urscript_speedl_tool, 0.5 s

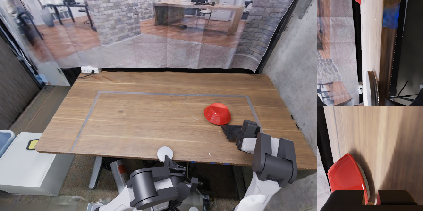R 360 801 537, 1 56 83, -2 83 -56, 0. L 31 807 334, 9 14 99, 1 99 -14, 56. Camera 824, -1 75 66, 100 1 0

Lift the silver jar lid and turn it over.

speedl(in_tool([0.000, -0.004, 0.000, 0.02, 0.00, 0.00]), a=5) # right
rq_move(255) # right
speedl(in_tool([0.000, 0.000, 0.000, -0.01, 0.00, 0.00]), a=5) # left
rq_move(64) # left
